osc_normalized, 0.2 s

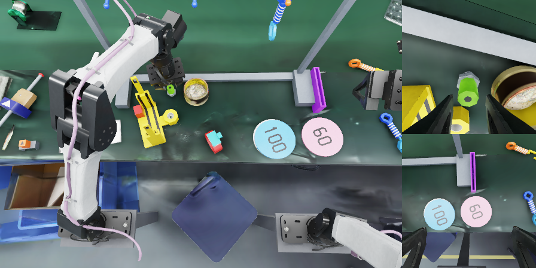R 281 -351 294, 45 3 -89, 0 -100 -3, 90. L 424 120 60, 1 -1 -100, 28 -96 1, 34. Camera 55 3 715, 30 2 -95, 2 -100 -2

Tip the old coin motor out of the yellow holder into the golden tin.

[0.000, 0.000, 0.000, 0.000, 0.000, 0.000, -1.00, -0.003, 0.001, 0.069, 0.000, 0.000, 0.000, 0.22]
